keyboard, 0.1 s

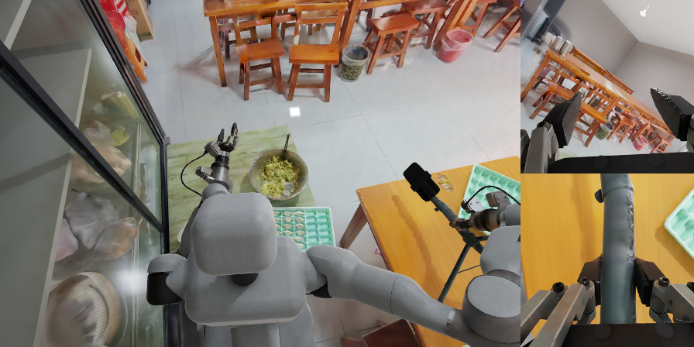R 671 946 355, 9 95 30, 98 -13 14, 30. L -145 837 728, 14 -10 98, 72 -68 -17, 71. Camera 1380, -2 85 52, 100 3 0

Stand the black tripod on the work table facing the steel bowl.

R> r2 x30 L> d4 f1 s1 e1 l1 x1
